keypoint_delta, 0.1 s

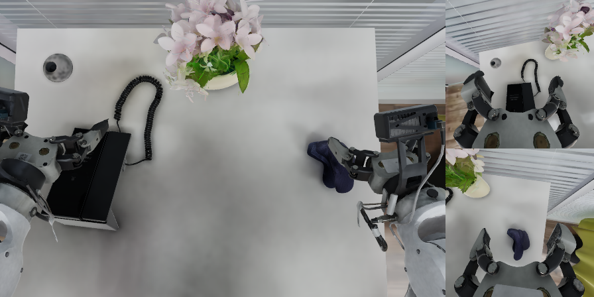R 249 531 74, -14 64 76, 98 -1 19, 120. L -232 487 95, 15 57 81, 98 1 -19, 120. Camera 700, 2 100 8, 100 -2 0

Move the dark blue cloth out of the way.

R509520474496521469492519488
